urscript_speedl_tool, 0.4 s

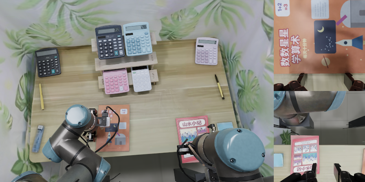R 186 660 17, 0 100 3, -100 0 -7, 38. L -200 915 119, -3 100 0, 0 0 -100, 79. Camera 922, 0 95 31, 100 0 0

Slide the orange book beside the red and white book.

speedl(in_tool([0.000, 0.000, 0.000, 0.00, 0.00, 0.00]), a=5) # right
rq_move(147) # right
speedl(in_tool([0.058, -0.001, -0.002, 0.00, 0.00, 0.03]), a=5) # left
rq_move(25) # left
